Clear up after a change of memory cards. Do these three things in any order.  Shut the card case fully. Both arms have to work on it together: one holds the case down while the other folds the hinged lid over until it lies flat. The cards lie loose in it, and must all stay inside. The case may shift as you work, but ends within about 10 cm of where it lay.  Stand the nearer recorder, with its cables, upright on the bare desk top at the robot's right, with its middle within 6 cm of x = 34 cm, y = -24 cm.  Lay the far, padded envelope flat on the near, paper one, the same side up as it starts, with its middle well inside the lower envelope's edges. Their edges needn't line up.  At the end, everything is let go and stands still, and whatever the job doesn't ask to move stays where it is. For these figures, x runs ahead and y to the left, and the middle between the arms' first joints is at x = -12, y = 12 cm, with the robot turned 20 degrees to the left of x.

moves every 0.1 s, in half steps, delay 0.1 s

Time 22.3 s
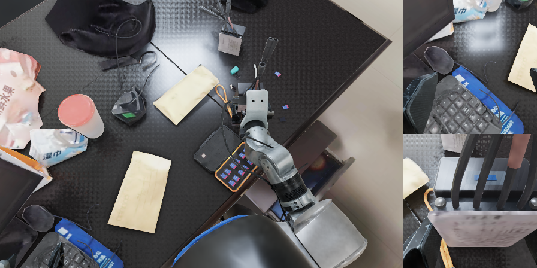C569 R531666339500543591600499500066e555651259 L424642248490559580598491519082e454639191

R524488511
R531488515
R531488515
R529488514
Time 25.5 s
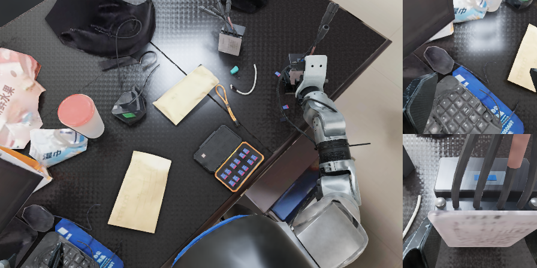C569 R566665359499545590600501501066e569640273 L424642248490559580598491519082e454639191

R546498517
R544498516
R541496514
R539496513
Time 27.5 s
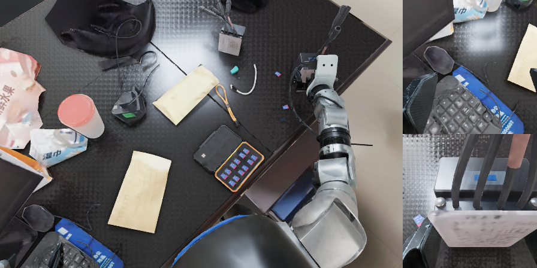C569 R576672364500544590600501499066e566637280 L424642248490559580598491519082e454639191

R511504502
R512502500
R512498500
R510498499
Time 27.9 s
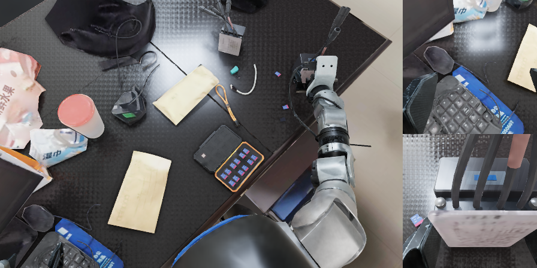C569 R576672364500544590600501499066e566636280 L424642248490559580598491519082e454639191

R510498499
R510498499
R510498499
R510498499
R510498499
R509498501
R507498500
R504498500
hold
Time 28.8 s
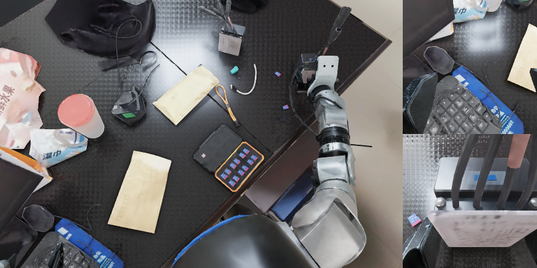C569 R576672364501544590600500499066e566636280 L424642248490559580598491519082e454639191

hold
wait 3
R502498501500500500517
R500498500500500500517
R500498500500500500513
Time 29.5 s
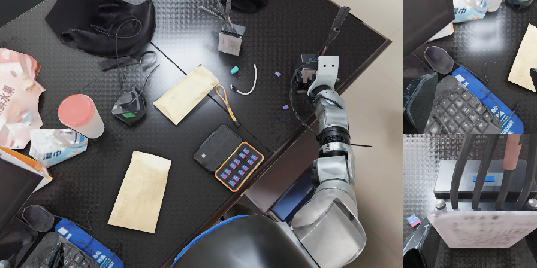C569 R577670365501542591600500499079e566636280 L424642248490559580598491519082e454639191

R496510495
R498516492494500501500
R498516492494500501500
R498516492494500501500
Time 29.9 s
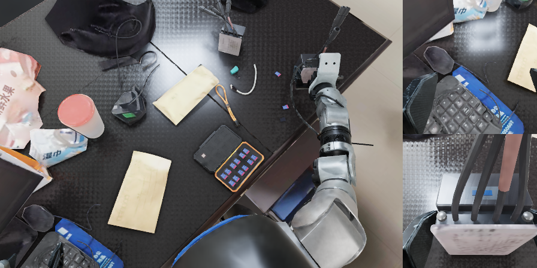C569 R577670365501541591600499499080e567636280 L424642248490559580598491519082e454639192

R499514483493500500500 L505502510500502500493
R500512474493500500500 L510506521500502500493
R496508469493500503500 L516508527500504500500
R492506469496500507500 L518510528
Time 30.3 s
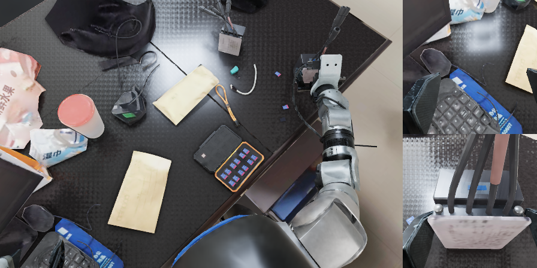C569 R578669362501542591600497500080e569637276 L426643251492558581598490517076e453640193

R492504469496502507500 L517510530499504502500
R493506477497502505500 L513508520
R492508479495500504500 L511508519499504502490e499500502
R495510475494500506500 L511508524502504501490e498500506
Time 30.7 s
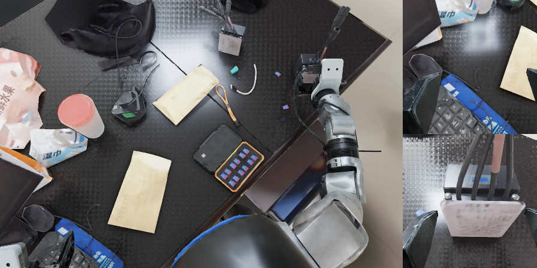C569 R577667359501541591600498500080e571639272 L427644254491559580598492517072e453641196

R493510470492500505500 L521508530501508498494
R493508470494500506500 L520508532
R493508470494500506500 L518508531500504500500
R493508470494500506500 L519510529500506500500
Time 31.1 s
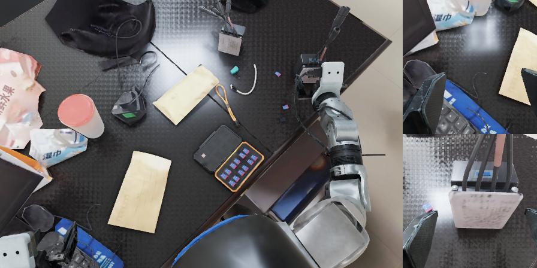C569 R575666355499542591600498502080e573639268 L431645260494558581599492513067e453641198

R495508471493502503500 L519510529
R497508472493502503500 L516508527
R490510475492500505500 L516508527502504501489
R483510478491496506500 L516508527501506503489
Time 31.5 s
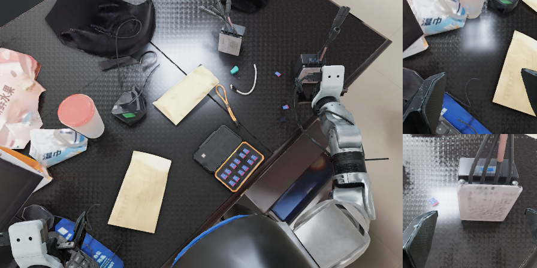C569 R574665352498542591600498503080e574640265 L434647264497558581599491510062e453643201

R480510480491494506500 L517508530501506503494
R480512480491494506500 L516506531
R480512480492496505500 L516508531501504503500
R478512479491496504500 L517508530
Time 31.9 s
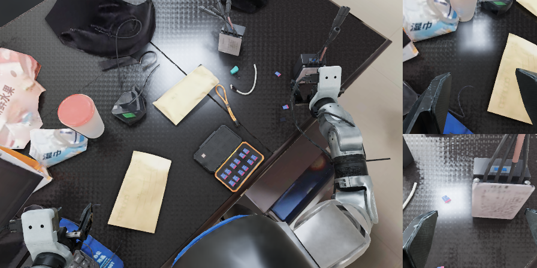C569 R569663350493543590600500507080e574640264 L437649269499558581599492507056e453644205

R476514478490494505500 L517508530501504503500
R478516479490494505500 L513506527
R478514479490494505500 L512506529501504503490
R474514481490494505500 L514506530501504503490
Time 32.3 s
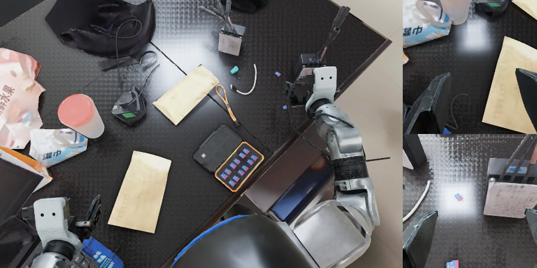C569 R566662349489544589599501512080e575640263 L440650273501558581600492505052e454645209

R472514480488492504500 L516508531501504503494
R473514483488492504500 L516506531501504503500
R473512483491492504500 L514506533e496500517
R473514483491494504500 L514506533501504503500e498498515
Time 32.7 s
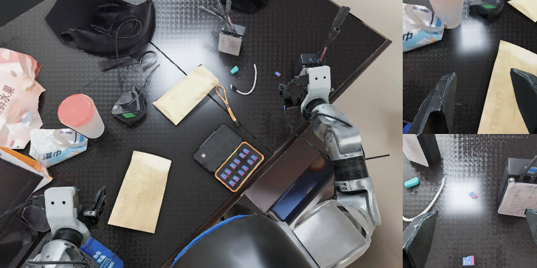C569 R560661347484546587598503517080e575639263 L441651278499559581600495505047e454646212

R471510482491492504500 L526506533501510498500
R473514483488492504500 L522504533502508501500
R473514487490494505500 L522504533502508501489
R473516490490494505500 L522504533502508501489
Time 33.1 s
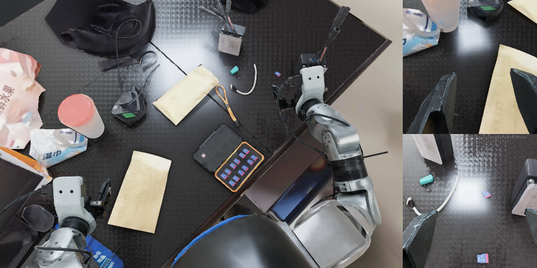C569 R555660346479548585597504522080e575639264 L444653283503559581600494501042e454646215

R472516492490494505500 L519504533503506502494
R473518490488494504500 L519504533503506502500
R472516492488494504500 L518504535503506502500
R472516492488492504500 L516502534502504504500
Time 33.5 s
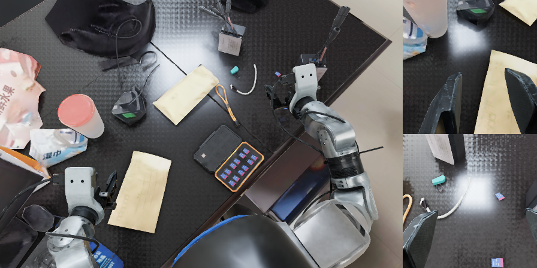C569 R550660346474549583596506526080e574639266 L448655288506559581600493497036e455647218

R472518492490492505500 L518502535502504504500
R475518491491494504500 L516502531502504504500
R473522494488494504500 L514502533502506504490
R472524496488496504500 L516500534503506502490
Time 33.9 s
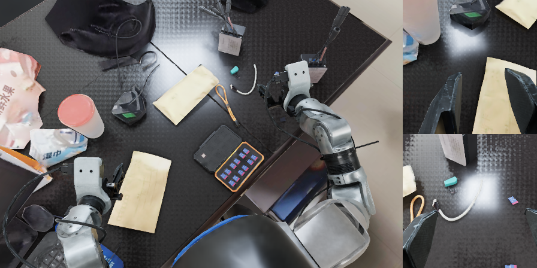C569 R545660347469550581595508531080e573639268 L451657292508559580600494495032e456647221

R473524497488496504500 L518500535503506502494
R475524498488496504500 L518500535502506504500
R473526497486494503500 L518500535504506505500
R474526500486494503500 L520500536504506505500
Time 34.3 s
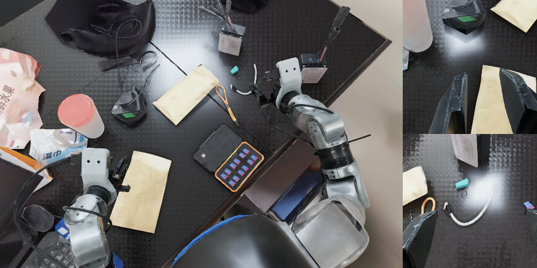C569 R540660349466551579593510534080e570639271 L453658297510559580600494492027e457648225

R472524499488494504500 L520500536505506503500
R475524498488494504500 L518498535505504503500
R473524497488494504500 L518498535505504503489
R472524499488494504500 L520496536504506505489e498492522
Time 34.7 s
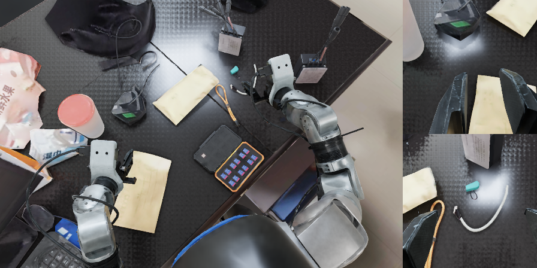C569 R535661350462552576592513538080e568639275 L456660302511559580599494490022e458647227

R472522499488494504500 L520496536504506505494e498490522
R472524499488494504500 L525496535503508502500
R472524499487494501500 L528496537504508500500
R471524501487494501500 L526496538504508500500
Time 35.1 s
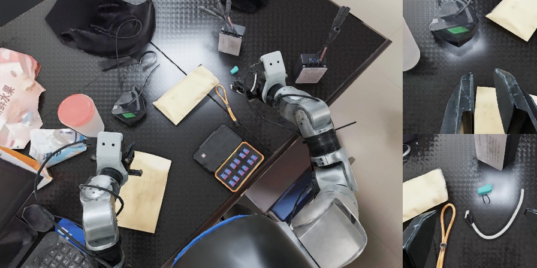C569 R530661352457553573590516541080e566638278 L458662307511559580599497489016e459647230

R471524501487494501500 L526496538504508500500
R474524500489494502500 L522496536505508503500
R474524500489494502500 L522494536505508503492
R471522501489494502500 L521494537505506503492
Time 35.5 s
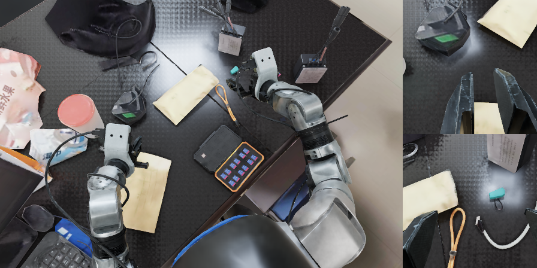C569 R525662353454555570588518544080e563637281 L461664312515559579599495485012e460646234

R468520501491494504500 L521494537505506503500
R467520500491494504500 L521494537505506503500
R467520500489492502500 L521494537504506505500
R467520500489492502500 L522494540506508506500
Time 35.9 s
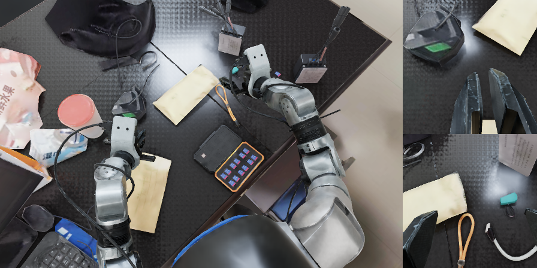C569 R520662355450556567586521547080e560636284 L464665317516559579598495483008e461645237

R467522500489492502500 L521494537506508506500
R471520501492494502500 L521492535507506504500
R468520498491494504500 L520492532505506503500
R469522497491494504500 L518494531505506503500
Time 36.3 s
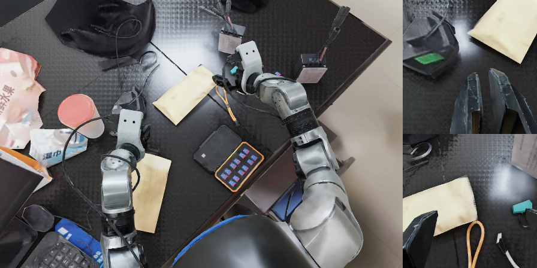C569 R515663357448557564584523549080e556635287 L466667321518559579598496481008e463644240

R468522498491494504500 L517496530507506504500
R471522498492494502500 L518496528507506504500
R473520497492494502500 L519492526507506504500
R474520495492494502500 L517488525507506504500
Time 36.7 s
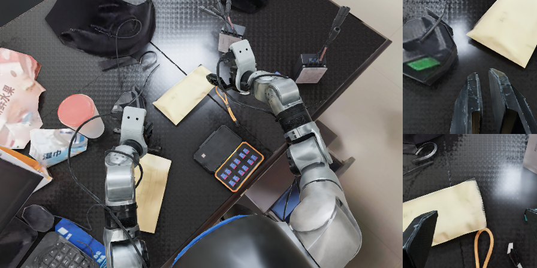C569 R512665358445557561582525551080e553633289 L467670324518559578598497480008e464643242

R474518495492494502500 L515488524507506504500
R474518495492494502500 L515488524507506504500
R475516494493494503500 L517486522505506503500
R477516492493494503500 L517486522505506503500
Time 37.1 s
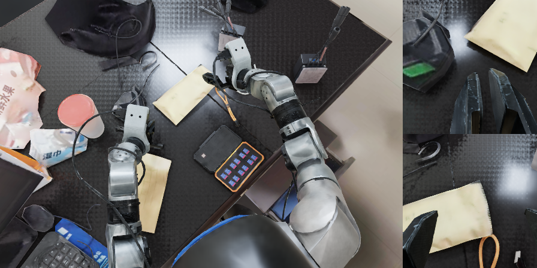C569 R509666359443557559581526552080e551632291 L468672326518559578598497480008e465642244

R481514493494496501500 L514484519507504504500
R484516492494496501500 L514484516507504504492
R485518490494496501500 L512484515507504504492
R482518491494496501500 L513492513505504503500
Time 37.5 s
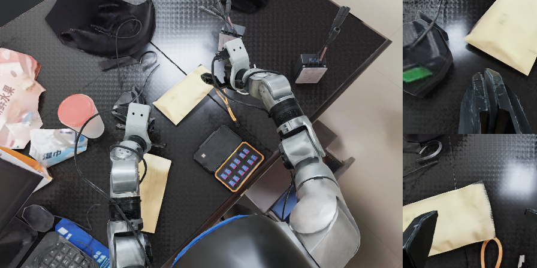C569 R508667359442557558580527553080e550632291 L468673327518559578598497479000e465642245

R482518491494496501500 L512492515505504503500
R482518491494496501500 L512492515508506503500
R484520492494496501500 L512492515507504504500
R482520491494496501500 L514488516508506503500
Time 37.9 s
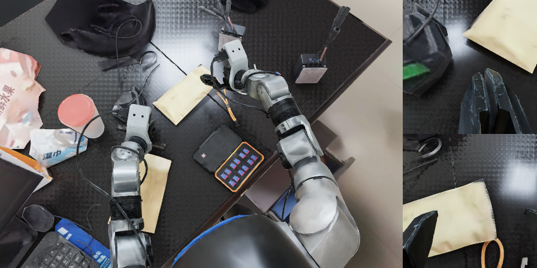C569 R507668359442557558580528553080e548631292 L468674327518559579598497479000e466642245

R482520491494496501500 L513492513505504503500
R482518491 L515492514505506503500
R485516490 L512488515505504503500
R485514490 L513484513505504503500
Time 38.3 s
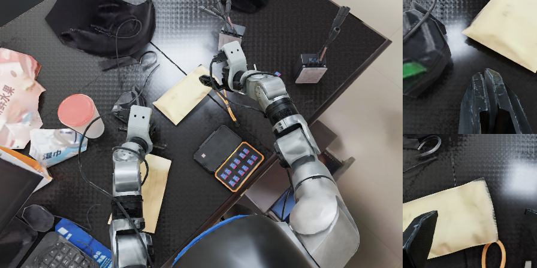C569 R507670360442558557580528553080e547631292 L468677327518560578598497480000e466642245

R485510490 L514478516507506504500
R486510489 L512476515507506504500
R486510489 L512476515508506503500
R486508489 L512476515508504503500
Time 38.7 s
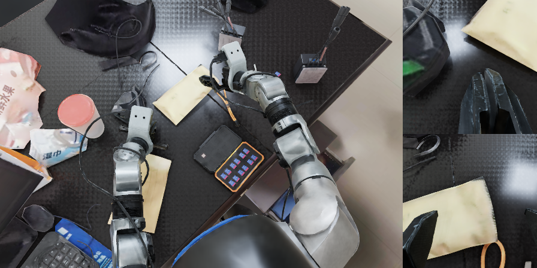C569 R507670360442558557580528553080e547631292 L469677327518560578598497479000e466642245

R486508489 L512476515508504503500
R484508488 L513478513507504504500
R486510489 L513478513505504503500
R486510489 L511478512505504503500
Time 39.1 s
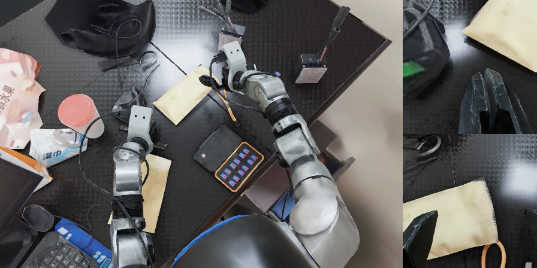C569 R507670360441557557580528554080e547631292 L469677327518559579598497479000e466642245

R486512489 L511480512505504503500
R486512489 L512478515508506503500
R486512489 L513478513508506503500
R486510489 L513478513508504503500
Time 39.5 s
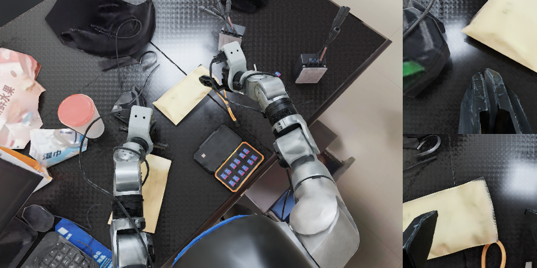C569 R507670360442558557580528553080e547631292 L469677327518559579598497479000e466642245

R486510489 L513478513505504503500
R486508489 L513478513505504503500
R486508489 L511480512505504503500
R486510489 L512476515507504504500
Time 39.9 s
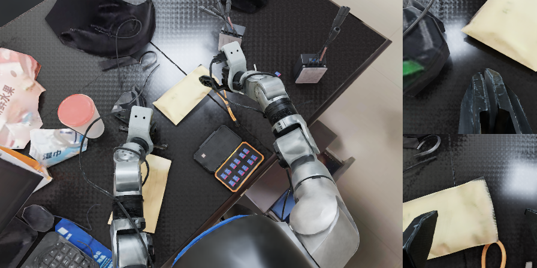C569 R507670360441557557580528554080e547631292 L469677327518560578598497479000e466642245

R486510489 L512476515508506503500
R486510489 L512478515508506503500
R486518489 L516486515508504503500
R485526490496500500500 L516498515505502503500
R484532492 L518506516505500503500
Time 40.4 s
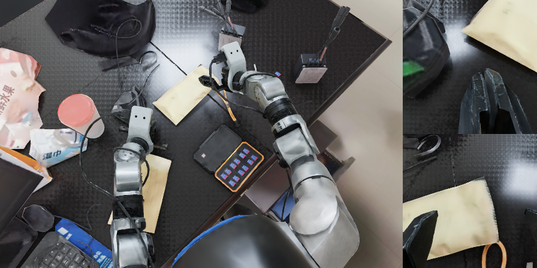C569 R507671360442558557580528553080e546631292 L469678327518559579598497479000e467642246

R484532492496500500500 L515514517
R485526493 L513502518507502504500
R485528490 L512506515505500503500
R481530488 L514516511
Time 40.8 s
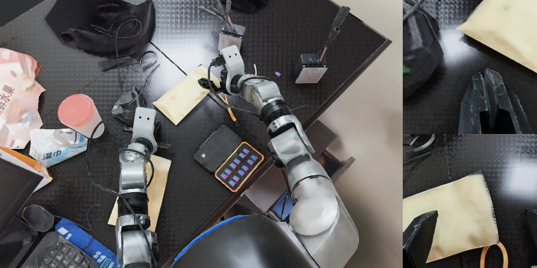C569 R506674360443557558581528552080e544631292 L470680329517556581598498481000e469641247

R478526479496492500500 L517514511
R475520472496486500500 L519514507
R470510469497482501500 L522514507493500503500
R468508465496480500500 L525512506493502503500
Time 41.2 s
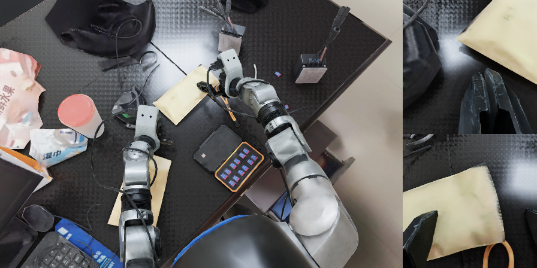C569 R505676358440557556578528555080e543631292 L471680332515554583598499482000e470640249

R467508462496478500500 L525512506493502503500
R467508462496478500500 L525512506493504503500
R471508467496480500500 L526512505494504501500
R473510468494480498500 L522512502493504500500
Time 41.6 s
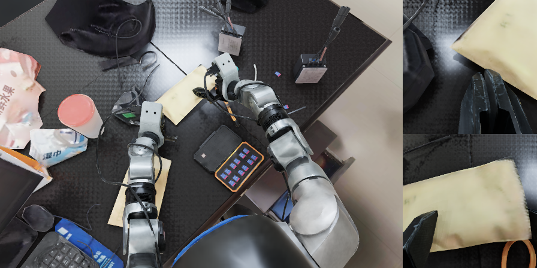C569 R502676355435557550573527563081e544632291 L473680335514554583599500483000e472637252

R473506471493484500500 L522508500493504500500
R474502474492488502500 L521504497493504500500
R473490476492488505500 L521494497494504501500
R475486477492484505500 L521486497494506501500
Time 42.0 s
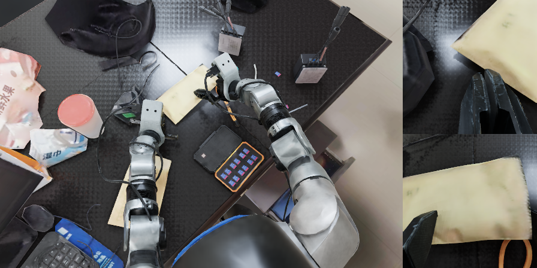C569 R502675354435559548571525566081e546632291 L473680335513556582599500485000e472637252

R474480474492486505500 L522474495497506501500
R475478472492492505500 L521464497500506500500
R475476477494494506500 L521458501502506501500
R476484470492496505500 L522456500505508503500
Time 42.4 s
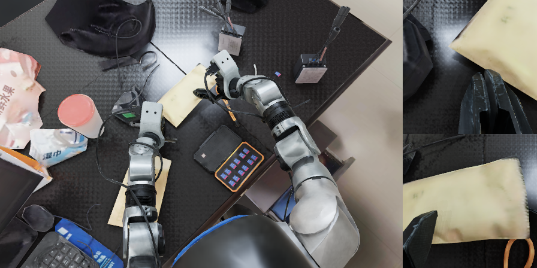C569 R501671352432559545568525569081e548633291 L473680331513560579599498485000e471640249

R477490462492496505500 L521454497508508503500
R477492454492496505500 L521454492508508503500
R477490462494496506500 L524456496509508501500
R475492461494496506500 L523456493509508501500
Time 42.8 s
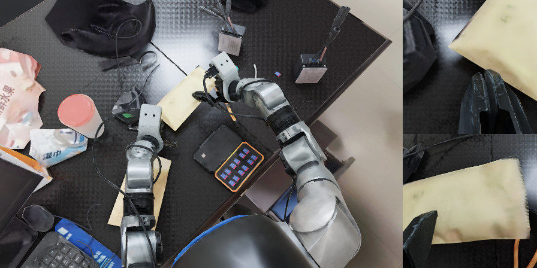C569 R501669348433559545568525569081e551635289 L473677328512561578599499485000e470643246

R476494456493496507500 L523458491509508501500
R476496452491496506500 L523458486509508501500
R475496453491496506500 L525458487509508501500
R475496453492496505500 L525458487510508499500
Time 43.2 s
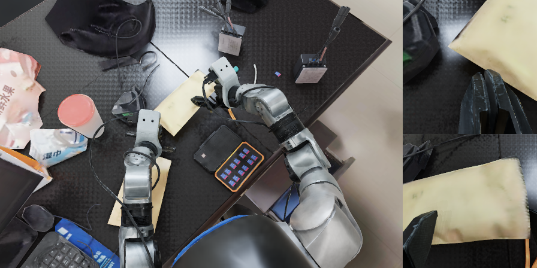C569 R500668343433559545568524569081e554637286 L472675323512561578599500485000e469646241

R476496452493494507500 L523458486510508499500
R477496450491494506500 L524458485510508499500
R478496453491494506500 L525460487508508498500
R474498452491494506500 L524464485508508498500
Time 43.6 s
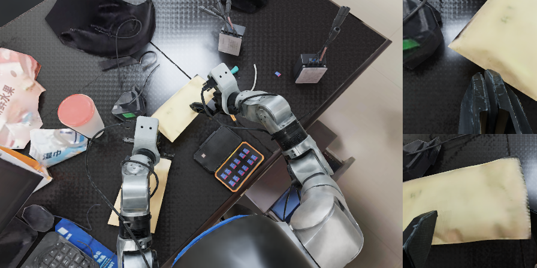C569 R500667338433559546568524569081e555639283 L471673318511561579599501485000e468648237

R472500451491492506500 L522466483507508497500
R470502450491490506500 L521466482507506497500
R471502448491488506500 L521468482507506497500
R473504457491490506500 L523470491507506497500
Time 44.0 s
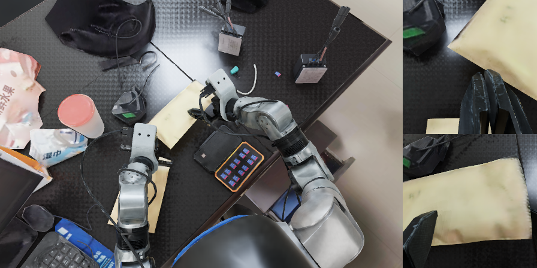C569 R498666334433559545567524570081e556641281 L470672312510562578599501486000e467649234

R470504457491490506500 L521472492507506497500
R467506455490488505500 L519476489505506496500
R466508450490486505500 L516478482505506496500
R465508447491484504500 L515476481505504496500
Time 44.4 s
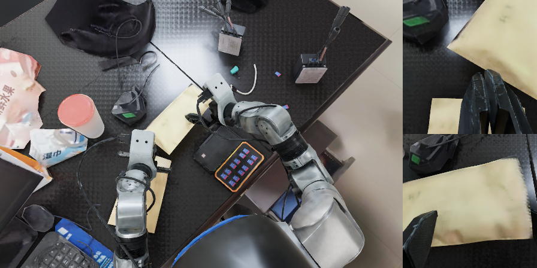C569 R496665330431558543565524572081e556642279 L469672308509563577599501488000e467650231

R467508451491486504500 L517476485505504496500
R467510451490486505500 L517478485504504498500
R467510448490486505500 L515480484504504498500
R465510447490484505500 L514480483504504498500
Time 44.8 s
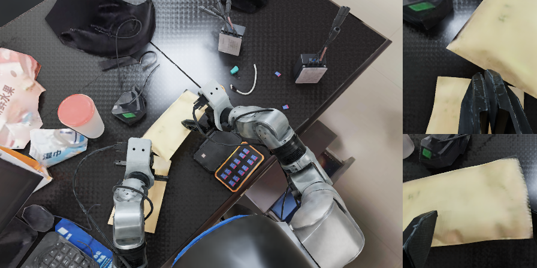C569 R494666326430558540563524574081e555643278 L468672303507565576600501490000e466651228

R463508446490484505500 L512478481504504498500
R467508448490484505500 L514480485505506496500
R467508448491484504500 L514480485505506496500
R468508446489484502500e483514486 L515482484503504495500
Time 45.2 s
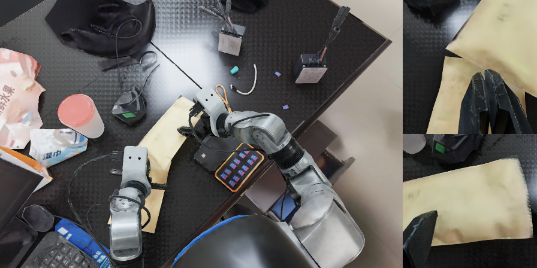C569 R491666322428558537559524577081e555644277 L466671298505566575600501492000e466652224

R466510445489484502500e481514485 L515482481
R468508446491484504500 L515482481504504498500
R470506450491486504500 L516480489504506498500
R471508448491486504500 L516482486502504497500
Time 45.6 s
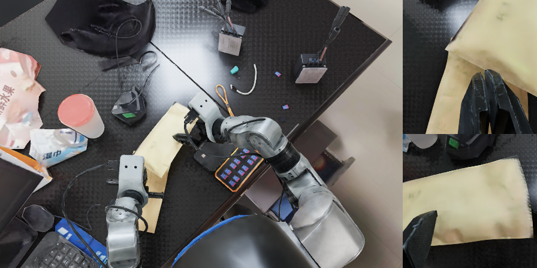C569 R488666318426558534555524580082e553645276 L464672292503569573600501495000e465652221

R469510445491484504500 L514482485503504495500
R467510443491484504500 L513484480505504496500
R465508444491484504500 L512484481505504496500
R469506449491486504500 L515482488505506496500
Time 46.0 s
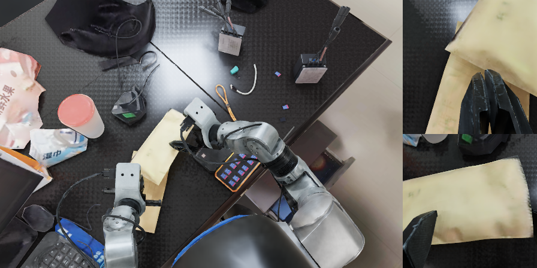C569 R485666313424558530552524582082e553646275 L462672287500570571600501498000e465653218

R471508448489484502500 L515482488505506496500
R469508445489484502500 L514486485502506497500
R467506441490484501500 L515486481502504497500
R467504441492484502500 L510486480502504497500
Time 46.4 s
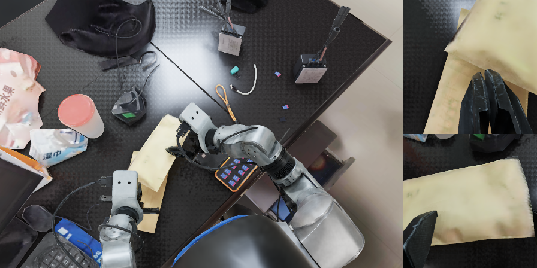C569 R483667310424559528549524584082e552646274 L461671282500572570600501500000e465653215

R471504446491484504500 L513486487502504497500
R470504447491484504500 L513488487
R467506443491484504500 L512490484500504496500
R465506440491482504500 L511490479500502496500
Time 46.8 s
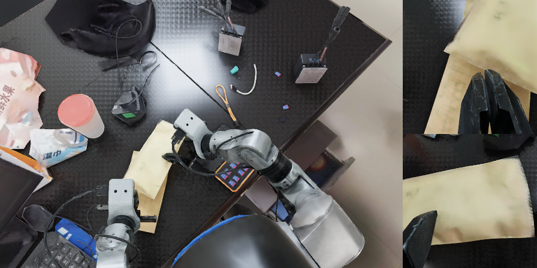C569 R480667306423559525546524585082e550647274 L460671278498573569600501501000e463652211

R465504440491482504500 L511490479500502496500
R471502446491484504500 L516488486502504494500
R471500446492484505500 L513488487500504496500
R468502442492482502500 L514492483500504496500
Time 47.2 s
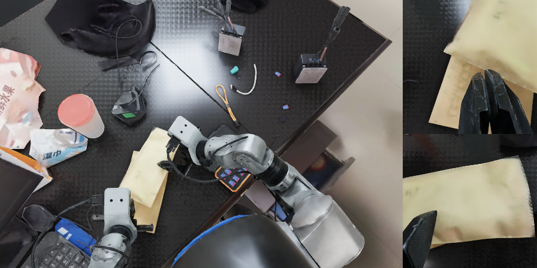C569 R478667302422559522542524587082e549648273 L458671273496574567600502503000e461650206

R464502437491482504500 L511496476499502494500
R466502438491482504500 L510494478
R472502444491484504500 L510490488503502495500
R473506445492486502500 L508492491
